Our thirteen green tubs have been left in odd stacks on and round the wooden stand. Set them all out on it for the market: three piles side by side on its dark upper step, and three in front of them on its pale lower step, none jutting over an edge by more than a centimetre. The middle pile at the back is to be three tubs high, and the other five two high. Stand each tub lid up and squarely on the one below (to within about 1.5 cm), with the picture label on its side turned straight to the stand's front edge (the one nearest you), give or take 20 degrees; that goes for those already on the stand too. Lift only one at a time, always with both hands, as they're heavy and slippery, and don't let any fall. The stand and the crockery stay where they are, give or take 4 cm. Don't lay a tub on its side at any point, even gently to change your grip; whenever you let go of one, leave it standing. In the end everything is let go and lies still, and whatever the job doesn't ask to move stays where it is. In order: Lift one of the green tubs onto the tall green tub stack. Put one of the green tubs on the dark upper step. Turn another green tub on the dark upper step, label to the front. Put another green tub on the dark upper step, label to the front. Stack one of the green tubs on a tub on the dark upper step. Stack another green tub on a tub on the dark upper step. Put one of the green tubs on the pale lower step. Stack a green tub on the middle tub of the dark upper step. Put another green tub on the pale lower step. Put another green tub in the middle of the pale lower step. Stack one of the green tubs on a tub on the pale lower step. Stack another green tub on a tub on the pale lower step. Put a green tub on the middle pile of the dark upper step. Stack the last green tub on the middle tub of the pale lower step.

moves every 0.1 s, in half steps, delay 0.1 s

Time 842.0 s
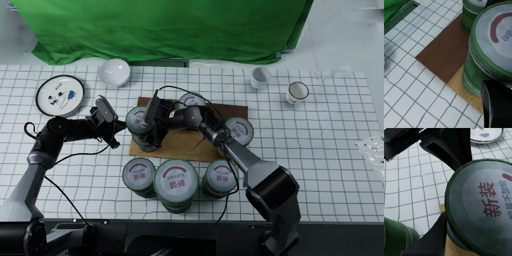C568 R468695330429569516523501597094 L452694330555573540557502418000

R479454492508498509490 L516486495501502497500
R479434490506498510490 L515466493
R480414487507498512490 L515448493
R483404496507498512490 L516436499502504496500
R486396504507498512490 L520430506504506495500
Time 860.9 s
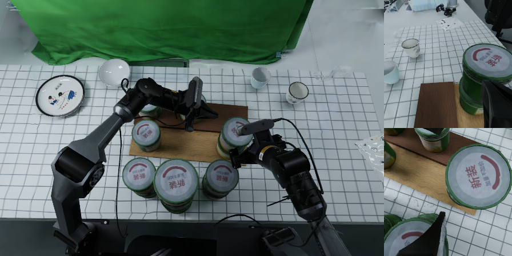C568 R545681309484587546595501532098 L524680332590543490487504401000

hold
hold
hold
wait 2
R495518508503504501500 L504516502502500506500
R491534515503508501500 L508534502504500510500
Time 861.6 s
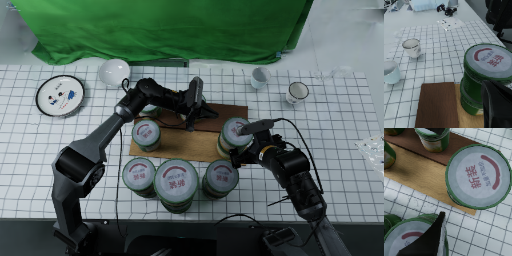C568 R545682309484587546595500533098 L524680332590543490487504401000

R487548527504510502500 L511552502504500514500
R483552537506510501500 L512566504505500516500
R482546542507508503500 L510566501504500514500
R482536547507506503500 L510560496503500512500
R486524542507504503500 L507544493502500511500
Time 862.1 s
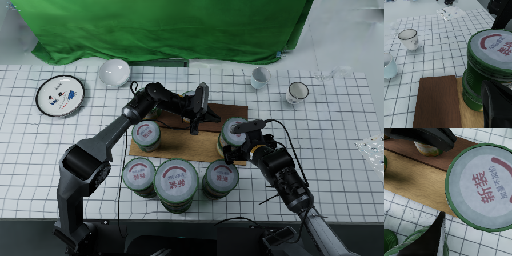C568 R543691315486586550596500528098 L527689333587549491487506401000

R489518538 L508532490501500509500
R492510524503500501491 L509520487500502507500
R495504515501500502491 L509514485
R491490513505500504460 L510508479497504502500
R485482517509500506460 L513500473496506500500
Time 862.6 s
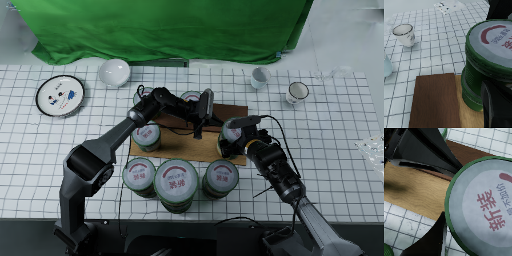C568 R541694320486585552596500527094 L529693331585552491486507401000

R484474520510498508460 L512490474497506499500
R483466522513498509490 L512480474499506498500
R484446520513500509490 L512460474498506497500
R486426519514500508490 L511440472498506497500
R484414524514494508490 L508428476500506500500
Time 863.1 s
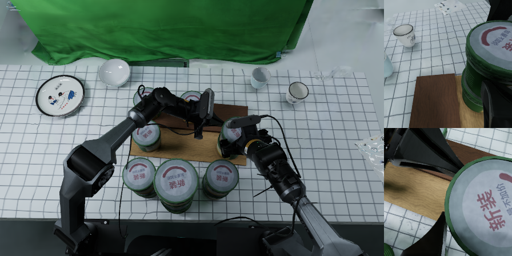C568 R541693320486585551596500527093 L530692331585552492486507401000

R483406530515488509490 L503422479503506501500
R485412540516476506490 L502426489509504504500
R484422550516470506490 L501434497512502504500
R486434561515462505490 L503446508516498506500
R488444567515458505490 L504452514518494505500
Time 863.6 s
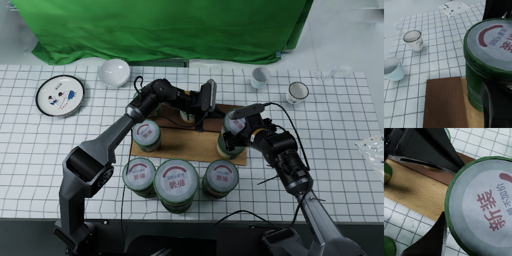C568 R542683325480585549592500539093 L529681335583556498487514402000

R491456572512452504490 L511462521519490507500
R494466577512450504490 L517470527520488506500
R495474579512450504490 L524478530521486508500
R497482578512448504490 L529482531523484507500
R497492573510448505490 L533490529524484508500
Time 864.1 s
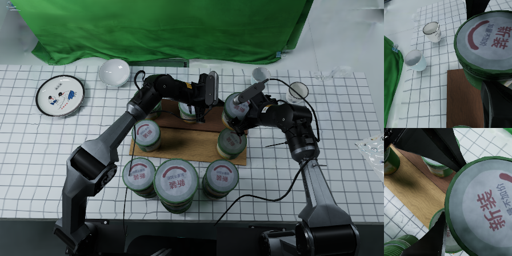C568 R544683339465585539574500567093 L528681345576563514495528404000

R493498568510448505490 L535496530524484508500
R491516560509448506490 L537508524524484508500
R490528551509448506490 L536520520525484510500
R486542535507452507490 L536530508521486510500
R482552521504456507490 L535536499519488512500
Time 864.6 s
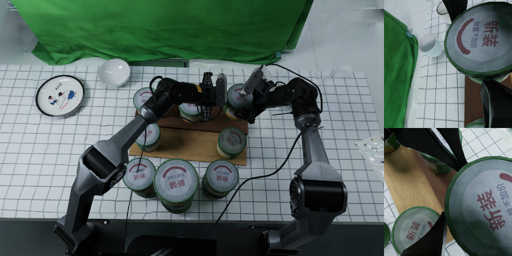C568 R548694351454585526549499587093 L531691352564570531499540409000

R478536509504466507490 L529520493513492506500
R475528506505476508490 L528512492512494500500
R473524503506484510490 L526506493511496495500
R472522501505490511490 L527504497511498491500
R471522499505494511490 L525502498510498489500
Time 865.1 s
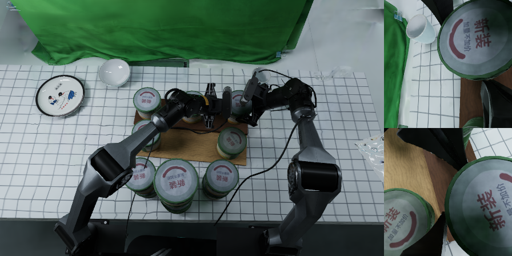C568 R549707352452585519536499593093 L531704351556576534498542409000

R472516501504496510490 L526496500510498486500
R472512501504496510490 L526492500510500486500
R474504500501498509490 L524488501510500489500
R477500498501498509490 L520488502506500491500
R486498500500500507490 L511488502506498494500
